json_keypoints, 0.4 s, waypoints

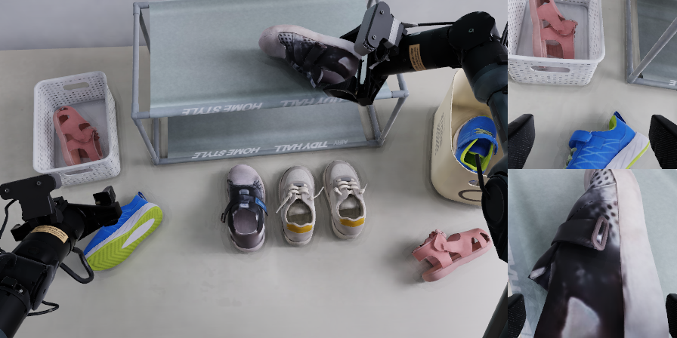R 504 -139 225, 32 71 -63, 94 -33 10, 98. L 280 290 160, 74 2 -68, 17 -97 16, 87. Camera 9 8 855, 43 0 -90, 0 -100 0
{"right": {"points": [465.5, -224.0, 300.2, 448.0, -119.1, 219.0, 559.0, -158.3, 230.7]}, "left": {"points": [191.7, 288.3, 241.2, 289.1, 238.3, 168.6, 271.3, 342.4, 151.8]}}

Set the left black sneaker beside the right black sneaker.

{"right": {"points": [466.0, -223.3, 300.0, 466.1, -125.0, 220.8, 540.4, -150.5, 228.5]}, "left": {"points": [191.7, 288.2, 241.2, 289.2, 237.6, 168.7, 271.2, 342.9, 151.7]}}
